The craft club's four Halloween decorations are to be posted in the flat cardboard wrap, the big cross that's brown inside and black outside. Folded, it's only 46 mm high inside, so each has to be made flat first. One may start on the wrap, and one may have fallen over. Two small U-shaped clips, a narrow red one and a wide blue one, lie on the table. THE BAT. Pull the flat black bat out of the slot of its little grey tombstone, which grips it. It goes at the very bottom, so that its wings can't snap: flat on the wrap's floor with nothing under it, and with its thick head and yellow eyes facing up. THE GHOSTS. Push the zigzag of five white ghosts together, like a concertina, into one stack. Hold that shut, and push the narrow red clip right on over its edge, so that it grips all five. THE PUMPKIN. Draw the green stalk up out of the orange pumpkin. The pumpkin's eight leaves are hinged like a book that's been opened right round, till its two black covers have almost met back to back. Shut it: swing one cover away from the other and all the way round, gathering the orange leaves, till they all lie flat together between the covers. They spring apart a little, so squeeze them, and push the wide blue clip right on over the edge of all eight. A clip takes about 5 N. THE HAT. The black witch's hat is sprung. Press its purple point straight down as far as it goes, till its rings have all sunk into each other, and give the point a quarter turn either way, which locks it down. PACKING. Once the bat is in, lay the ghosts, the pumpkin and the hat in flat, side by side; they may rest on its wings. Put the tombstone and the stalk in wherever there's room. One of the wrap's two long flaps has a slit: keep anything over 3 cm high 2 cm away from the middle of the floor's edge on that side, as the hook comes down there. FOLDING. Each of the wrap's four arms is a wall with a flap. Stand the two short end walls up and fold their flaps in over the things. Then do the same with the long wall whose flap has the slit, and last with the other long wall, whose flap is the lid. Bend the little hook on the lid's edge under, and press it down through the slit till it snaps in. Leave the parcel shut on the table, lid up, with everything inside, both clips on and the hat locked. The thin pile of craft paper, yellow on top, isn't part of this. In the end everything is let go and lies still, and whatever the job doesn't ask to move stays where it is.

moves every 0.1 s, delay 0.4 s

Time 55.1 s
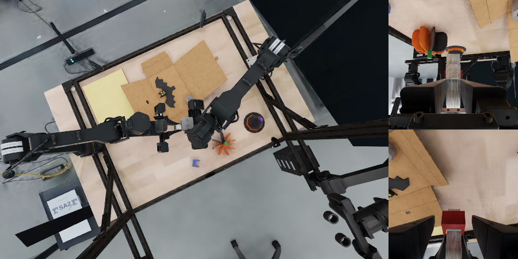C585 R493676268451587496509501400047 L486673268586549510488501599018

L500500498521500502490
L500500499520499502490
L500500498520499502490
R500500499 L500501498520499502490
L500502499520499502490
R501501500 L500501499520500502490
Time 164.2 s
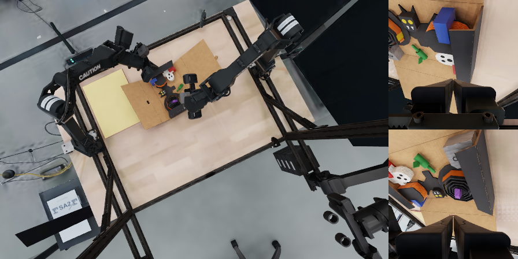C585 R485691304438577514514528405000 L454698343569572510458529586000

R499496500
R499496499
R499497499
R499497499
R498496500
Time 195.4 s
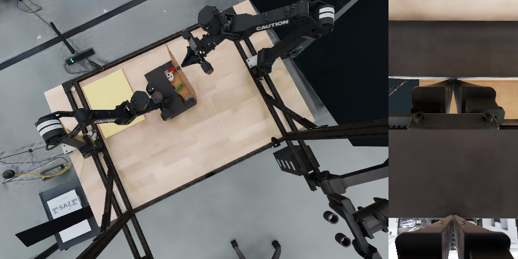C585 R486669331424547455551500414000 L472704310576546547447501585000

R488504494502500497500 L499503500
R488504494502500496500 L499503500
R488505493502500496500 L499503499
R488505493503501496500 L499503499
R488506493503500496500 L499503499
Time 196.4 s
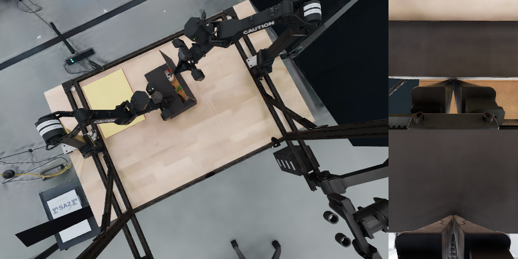C585 R478675326429556458551501414000 L472704310576546547447501585000

R492506495502501496500 L499491499
R493505496502500497500 L497490498500500500524
R493506496502500497500 L493489497500500500524
R493507496502500497500 L491488495500500500515
R493507496502500497500 L491488495
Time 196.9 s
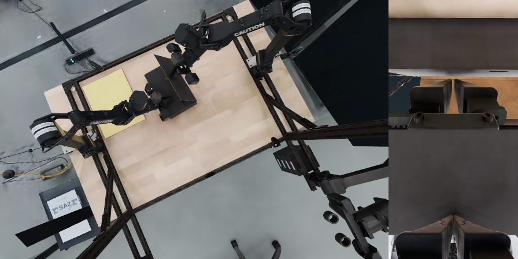C585 R473678323433563461551501414000 L471702309575547546447501585003

R493507496502500496500 L492488494
R493507497502500496500 L492489494
R494505497 L494491496
R495505497502500498500 L493490497500500500527
R494507497502500497500 L492489496500500500527
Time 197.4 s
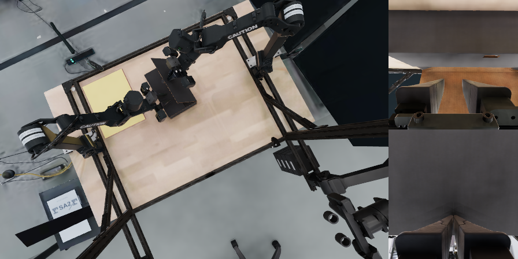C585 R470681321437568463551501414000 L467697307575548546447501585026

R494506497502500496500 L491488494500500500517
R494506497502500496500 L491489494
R494506497502501497500 L491488495
R493507497502501497500 L492487495
R493507497502500497500 L492488495
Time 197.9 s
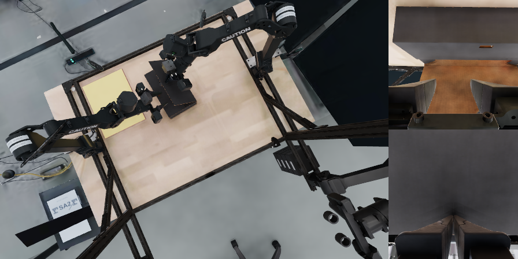C585 R467684319441572465551500414000 L463692304575548546447501585053

R496504498 L495492497
R496505498501500498500 L494492497500500499527
R495506497502500497500 L493490495500500499527
R494506497502500497500 L492488494500500500516
R494507497502500497500 L491488494
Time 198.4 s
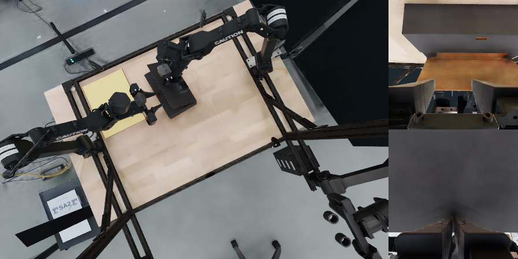C585 R464687318444576467551501414000 L459687302575548546447501585053

R494507497 L491488495
R494506497501500498500 L492487495
R494507497502500497500 L492488495
R496505498 L495492496
R496507498 L498495498
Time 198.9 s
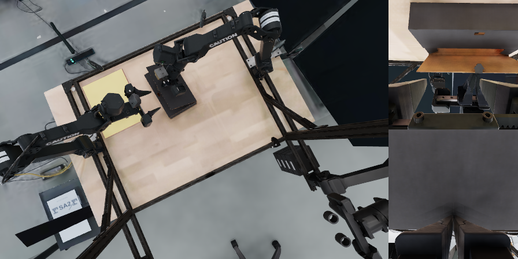C585 R462690316448580470551501414000 L455682299575548546447501585079

R494510497500500499500 L500497500
R493513496 L500498500
R494511496501500498500 L501498501
R495510497 L501498501
R496506498
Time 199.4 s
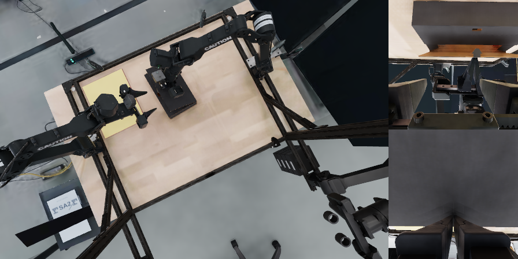C585 R460694315450582471552501414000 L452679298574548546447501585079

R497506499
R498507500
R499509500
R499507500
R499508500
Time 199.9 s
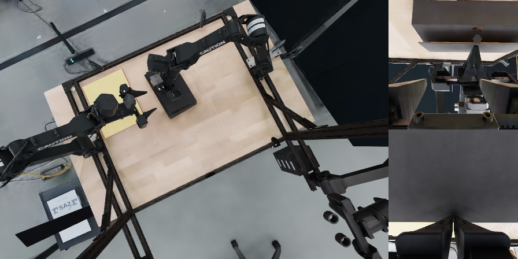C585 R457698314451583472552501414000 L453679298575548546447501585079

R499507500
R500507500
R500506500
R500506499
R500506499
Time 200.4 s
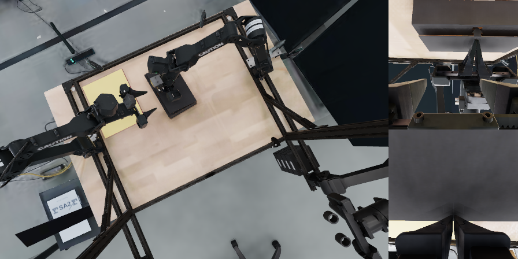C585 R457701314451583472552501414000 L453679298575548546447501585079

R500506500
R500507500
R500508501
R500508500
R501510500
